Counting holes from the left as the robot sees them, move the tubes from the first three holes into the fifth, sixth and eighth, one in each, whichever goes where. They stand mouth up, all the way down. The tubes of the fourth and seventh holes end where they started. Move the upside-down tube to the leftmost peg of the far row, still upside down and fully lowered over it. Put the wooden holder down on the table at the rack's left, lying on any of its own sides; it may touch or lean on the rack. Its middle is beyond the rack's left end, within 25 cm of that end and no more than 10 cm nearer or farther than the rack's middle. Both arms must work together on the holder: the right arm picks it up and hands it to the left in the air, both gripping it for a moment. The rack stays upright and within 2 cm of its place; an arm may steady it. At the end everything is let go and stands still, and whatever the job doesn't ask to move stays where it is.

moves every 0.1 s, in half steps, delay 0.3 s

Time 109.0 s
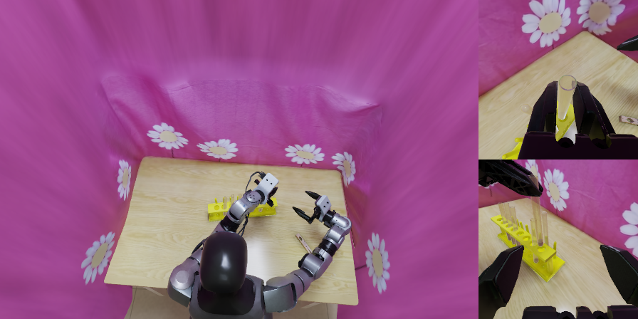C558 R561748365426518565566502575082e564739300 L538742375562549562569504428014e485735320

L500554500
L498566499
L498570499
L500568500
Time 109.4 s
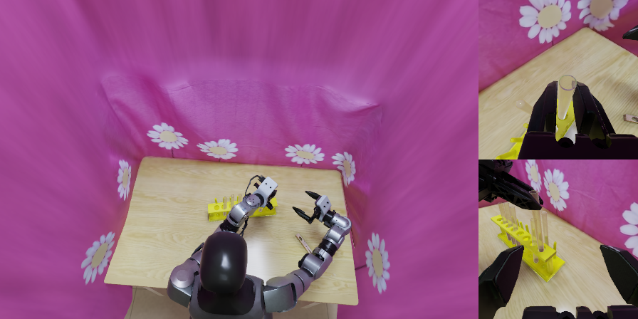C558 R561748365426518565566502575082e564739300 L538748375562549562569504428014e483739318

L500550500
L500538500
L500520500
L498512499
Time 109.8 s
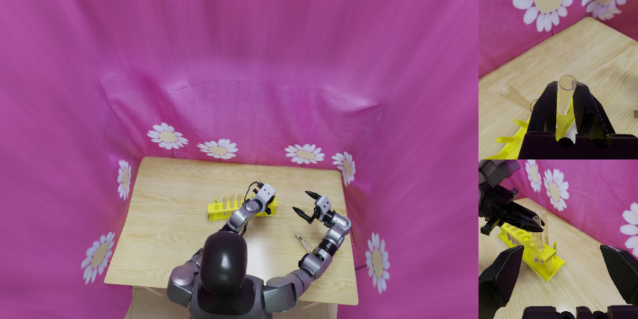C558 R561748365426518565566502575082e564739300 L538759375561549562569505428014e482745315

L498508499
L496508499
L496506499
L497506497
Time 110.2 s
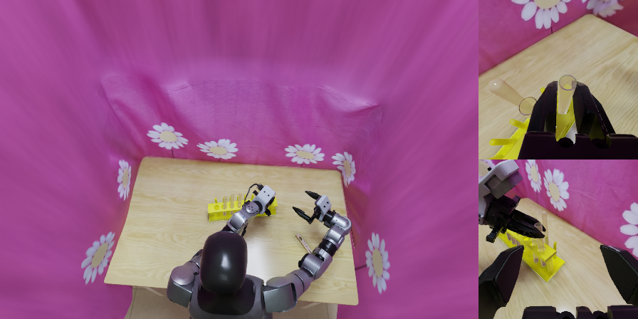C558 R561748365426518565566502575082e564739300 L538762375562548562569505428014e481746315

L498504499
L498504499
L498504499
hold
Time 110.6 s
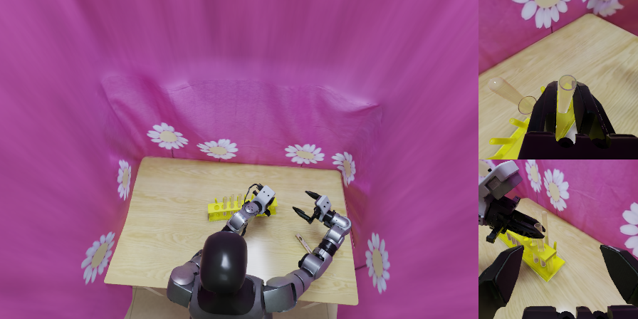C558 R561748365426518565566502575082e564739300 L538762375562548562569505428014e481747314

hold
hold
hold
L500502500500500500514
L501500498500500500506
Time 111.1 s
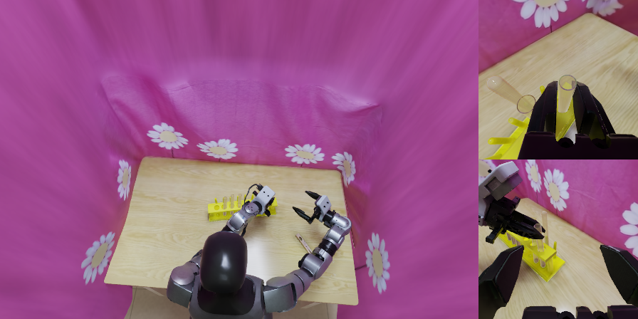C558 R561748365426518565566502575082e564739300 L538763375562548562569504428014e481747314

hold
L503496500
L503470497
L500444494
